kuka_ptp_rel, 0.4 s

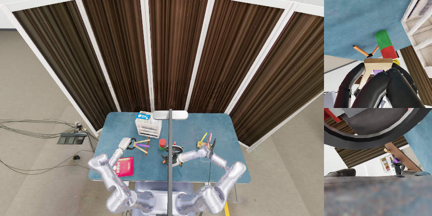R joints 37 -81 65 -106 108 52 -17, 319 14 241, 73 69 1, -28 32 -90, 76, tips -19 84 131, -32 141 145, -31 74 86, -43 74 67, -58 71 57. L joints -48 -81 31 -76 61 89 -29, 419 269 151, 9 -83 -54, 93 -13 35, 41, tips 22 92 122, 45 123 143, 34 77 77, 47 83 63, 62 81 51. Camera -63 18 1289, 62 2 -79, 3 -100 0

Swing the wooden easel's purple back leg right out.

R: PTP_REL {A1 2.82, A2 -8.22, A3 -5.49, A4 2.54, A5 -11.11, A6 -10.85, A7 5.55}
R: GRIP(72.6)
L: PTP_REL {A1 -0.09, A2 0.14, A3 0.10, A4 -0.12, A5 -0.10, A6 -0.23, A7 -0.06}
L: GRIP(0.0)
